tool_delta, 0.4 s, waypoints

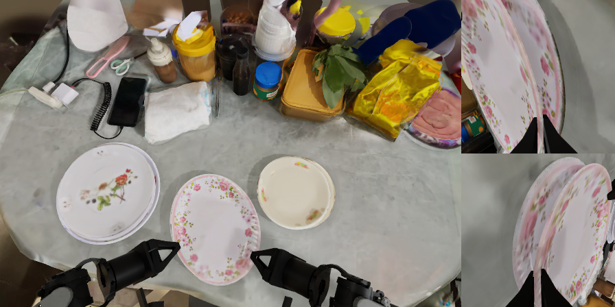R 53 593 -39, -68 67 28, -62 -74 26, 6. L -132 594 -22, 66 68 32, -62 73 -28, 5. Camera 640, -1 94 33, 100 1 0

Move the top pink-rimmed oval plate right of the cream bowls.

R493514466499500500494 L507464489501501500495
